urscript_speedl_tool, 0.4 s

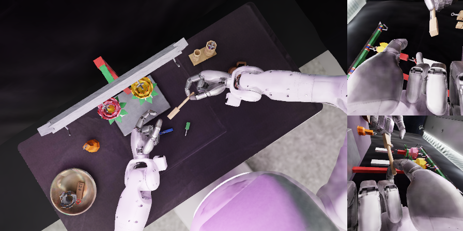R 57 847 136, -77 3 -63, 50 -58 -64, 5, tips -44 -87 190, -42 -99 190, -27 -77 97, -7 -80 91, 11 -88 81. L -53 838 57, 65 -26 71, -41 67 62, 34, tips -50 74 194, -49 116 194, -27 77 97, -6 80 92, 12 87 83. Camera 1045, 0 100 8, 100 0 0

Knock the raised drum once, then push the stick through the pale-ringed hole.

speedl(in_tool([0.000, 0.000, -0.001, 0.00, 0.00, 0.00]), a=5) # right
rq_move(255) # right
set_thumb([0.000, 0.000, 0.000]) # right
set_index([0.000, 0.000, 0.000]) # right
set_middle([0.000, 0.000, 0.000]) # right
set_ring([0.000, 0.000, 0.000]) # right
set_little([0.000, 0.000, 0.000]) # right
speedl(in_tool([0.011, 0.001, 0.012, -0.02, 0.09, 0.10]), a=5) # left
rq_move(160) # left
set_thumb([0.000, 0.000, 0.000]) # left
set_index([0.000, 0.000, 0.000]) # left
set_middle([0.000, 0.000, 0.000]) # left
set_ring([0.000, 0.000, 0.000]) # left
set_little([0.000, 0.000, 0.000]) # left
